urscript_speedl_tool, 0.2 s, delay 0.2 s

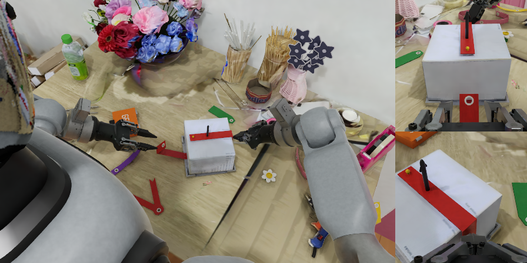R 112 759 534, -55 71 43, 62 0 79, 0. L -129 746 507, 85 51 12, 14 0 -99, 39. Camera 848, 0 81 59, 100 0 0

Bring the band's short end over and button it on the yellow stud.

speedl(in_tool([-0.001, 0.000, 0.001, 0.00, 0.00, 0.00]), a=5) # right
rq_move(255) # right
speedl(in_tool([-0.001, 0.002, 0.050, 0.00, 0.00, 0.00]), a=5) # left
rq_move(159) # left
